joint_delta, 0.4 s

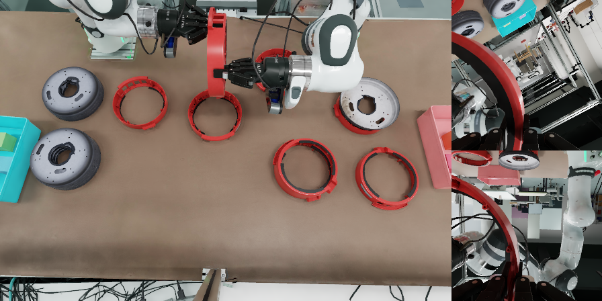R joints 80 -20 -29 -148 128 133 29, 271 -4 419, 4 100 0, -100 4 2, 10. L joints 4 5 -35 -120 -107 116 -22, 464 4 467, -2 -100 -1, 86 -2 50, 20. Camera 881 24 1056, -33 0 -95, -1 100 0

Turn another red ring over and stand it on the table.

R503501497498502499496490 L500500500500501500500528
